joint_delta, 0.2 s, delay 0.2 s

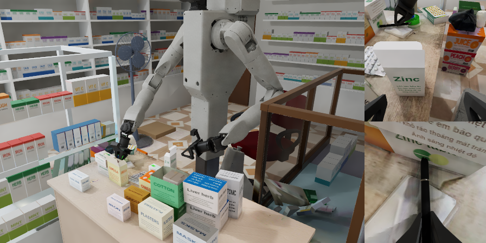R joints -25 -31 62 71 -43 -25 0, 582 -94 23, 48 37 -80, 60 -80 -1, 10. L joints -37 14 7 -105 -6 -8 58, 286 179 135, 43 -80 -42, -88 -48 0, 85. Torso joints -144. Base. Head 0 66. Camera 1056 1335 813, -51 -79 -34, -84 54 0

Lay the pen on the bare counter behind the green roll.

R507477493562491475486494 L500500500500500501500502 E500500
